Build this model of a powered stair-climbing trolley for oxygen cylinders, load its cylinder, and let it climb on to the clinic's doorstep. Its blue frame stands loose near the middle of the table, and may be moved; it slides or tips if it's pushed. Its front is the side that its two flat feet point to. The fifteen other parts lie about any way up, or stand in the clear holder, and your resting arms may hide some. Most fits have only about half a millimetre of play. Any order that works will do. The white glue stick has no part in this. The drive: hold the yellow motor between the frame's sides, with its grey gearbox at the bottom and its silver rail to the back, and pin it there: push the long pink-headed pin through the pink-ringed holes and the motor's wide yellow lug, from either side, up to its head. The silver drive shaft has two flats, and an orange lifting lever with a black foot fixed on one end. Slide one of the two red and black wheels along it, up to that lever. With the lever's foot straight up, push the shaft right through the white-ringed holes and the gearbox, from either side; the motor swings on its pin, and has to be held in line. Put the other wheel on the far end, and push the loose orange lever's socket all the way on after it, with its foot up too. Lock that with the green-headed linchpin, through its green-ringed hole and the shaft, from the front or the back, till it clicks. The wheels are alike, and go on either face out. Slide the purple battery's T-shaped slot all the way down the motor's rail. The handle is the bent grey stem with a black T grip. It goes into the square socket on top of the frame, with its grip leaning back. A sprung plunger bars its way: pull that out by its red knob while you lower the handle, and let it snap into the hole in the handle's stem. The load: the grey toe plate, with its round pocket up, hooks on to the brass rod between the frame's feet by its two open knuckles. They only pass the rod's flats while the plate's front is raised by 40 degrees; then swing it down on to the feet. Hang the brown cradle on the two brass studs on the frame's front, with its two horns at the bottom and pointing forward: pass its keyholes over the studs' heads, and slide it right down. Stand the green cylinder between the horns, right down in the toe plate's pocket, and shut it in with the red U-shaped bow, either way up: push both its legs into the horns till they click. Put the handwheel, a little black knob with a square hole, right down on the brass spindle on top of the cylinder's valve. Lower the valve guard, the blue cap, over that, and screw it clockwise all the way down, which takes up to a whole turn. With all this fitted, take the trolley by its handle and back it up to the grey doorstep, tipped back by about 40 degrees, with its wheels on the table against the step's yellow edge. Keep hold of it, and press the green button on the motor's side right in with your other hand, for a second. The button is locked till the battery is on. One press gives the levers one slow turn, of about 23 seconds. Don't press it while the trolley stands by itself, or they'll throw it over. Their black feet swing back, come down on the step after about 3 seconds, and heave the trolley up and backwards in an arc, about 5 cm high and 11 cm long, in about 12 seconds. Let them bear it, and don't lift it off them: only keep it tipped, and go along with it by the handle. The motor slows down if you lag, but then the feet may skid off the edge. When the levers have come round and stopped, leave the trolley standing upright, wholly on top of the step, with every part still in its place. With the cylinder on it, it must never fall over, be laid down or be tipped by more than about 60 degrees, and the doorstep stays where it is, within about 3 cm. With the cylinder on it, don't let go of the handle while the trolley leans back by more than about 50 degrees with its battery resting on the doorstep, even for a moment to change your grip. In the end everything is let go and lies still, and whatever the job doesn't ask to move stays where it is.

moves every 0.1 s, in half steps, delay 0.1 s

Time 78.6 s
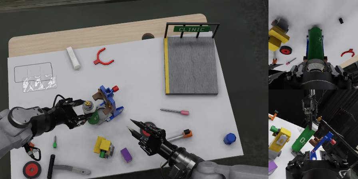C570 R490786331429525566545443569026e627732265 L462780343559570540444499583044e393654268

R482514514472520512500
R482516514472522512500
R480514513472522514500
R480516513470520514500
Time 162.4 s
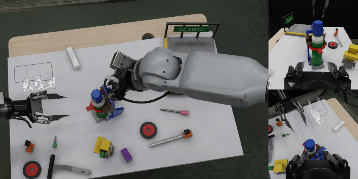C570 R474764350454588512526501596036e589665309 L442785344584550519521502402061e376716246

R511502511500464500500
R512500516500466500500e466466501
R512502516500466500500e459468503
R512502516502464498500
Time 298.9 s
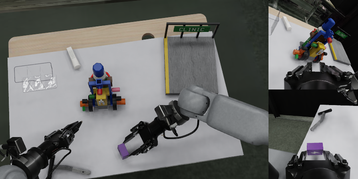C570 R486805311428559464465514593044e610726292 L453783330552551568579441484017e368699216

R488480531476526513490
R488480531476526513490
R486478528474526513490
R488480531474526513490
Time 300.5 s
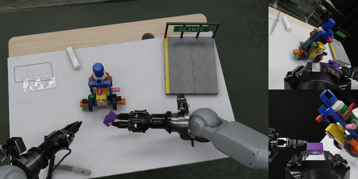C570 R475788335401509509512577562044e613743275 L453783330552551568579441484017e368699216

R484478516476524515490
R483478518474524515490
R482478516474524517490e491532464
R482480516476524517490e489534462
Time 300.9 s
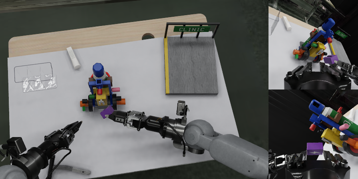C570 R473785340403502526514589544044e612747269 L453783330552551568579441484017e368699216

R484482514476524515490
R486480516476524515490
R486478514474524517490
R487482510476524515490
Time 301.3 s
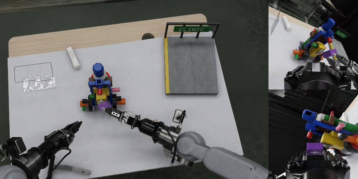C570 R471783344410499544511597524044e610753263 L453783330552551568579441484017e368699216

R489486505487514508490
R490486503487512508490
R494486513482518512490
R489486505484514512490
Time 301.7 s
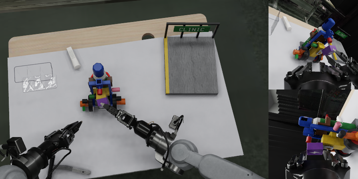C570 R470781346416500555506599510044e607757259 L453783330552551568579441484017e368699216

R489488507484516512490
R492486513480522512490e470532468
R490486503485514510490e475526473
R494488501495504505490
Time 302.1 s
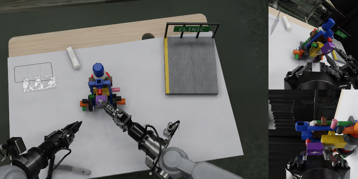C570 R468780347423502564500600497044e603761255 L453783330552551568579441484017e368699216

R501494504
R500496502
R500496502
R500496502
R499496504
R499496504
R500496502
R500496502
R500496502
hold
R500496502
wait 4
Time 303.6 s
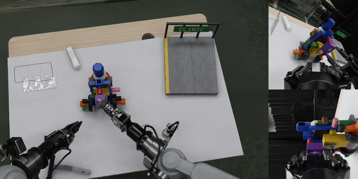C570 R468780348424501565500600497044e602762254 L453783330552551568579441484017e368699216

R498504500500502502490
R498508500
R498514500
R500516500500502500490
R498516498
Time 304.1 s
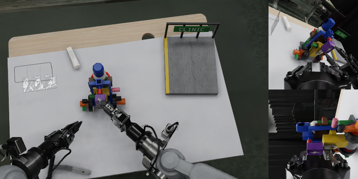C570 R468780348425500566498600498044e601763253 L453783330552551568579441484017e368699216

R499516496
R501518496
R499520496
R499526496
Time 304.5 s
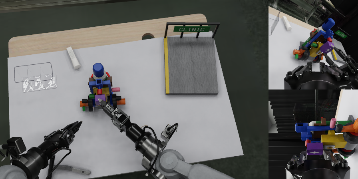C570 R468781348425499566498600499044e600763253 L453783330552551568579441484017e368699216

R500530498
R502532498
R504534499
R504540499
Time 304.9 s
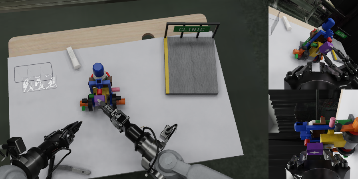C570 R467782348424497566496600500044e600764253 L453783330552551568579441484017e368699216

R500500500500500500490
hold
hold
R500504500
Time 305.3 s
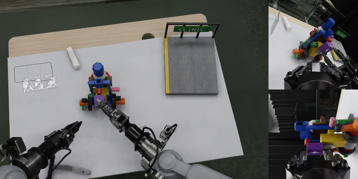C570 R467782348424497565496600500044e600764253 L453783330552551568579441484017e368699216

R500504500
R502498498498502498490
R503492496495504495490
R503492496
R499492496
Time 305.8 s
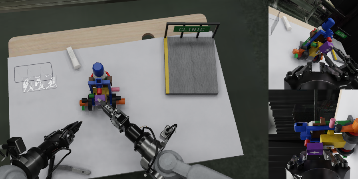C570 R467781348426500567498600498044e600764253 L453783330552551568579441484017e368699216

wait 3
R502506500
R502510500
R500514500
R500514500
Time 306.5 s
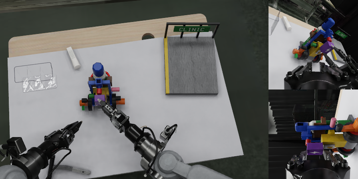C570 R468782348426500567498600498044e600764253 L453783330552551568579441484017e368699216

R498514498
R498516498
R498522498
R500522498
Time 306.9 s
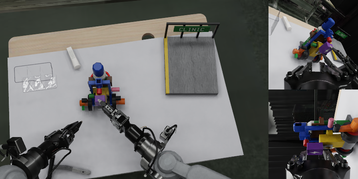C570 R468783348426500567498600498044e600764253 L453783330552551568579441484017e368699216

R500520498
R500518498
R498520500
R498520500
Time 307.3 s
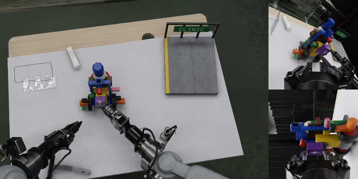C570 R468786348426500567498600498044e599765252 L453783330552551568579441484017e368699216

R500520498
R500520498
R500520498
R500520498
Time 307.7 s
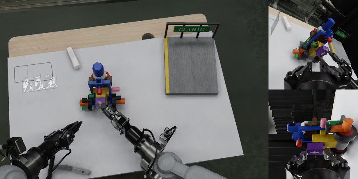C570 R468789348426500567498600498044e598765252 L453783330552551568579441484017e368699216

R498520498
R500520498
R500512500
R500510500e495506491
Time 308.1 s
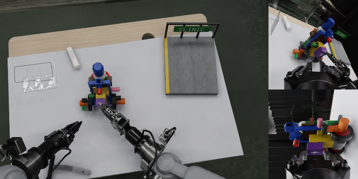C570 R468790348426500567498600498044e597766252 L453783330552551568579441484017e368699216

R500510498e495506491
R500510498
R500510498
R500510498
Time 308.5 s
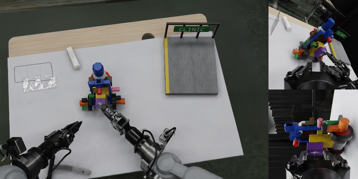C570 R468790348426499567498600499044e597766251 L453783330552551568579441484017e368699216

R500510498
R500508500
R500508500498500500514
R500508500498500500512
R500508498498500500510
hold
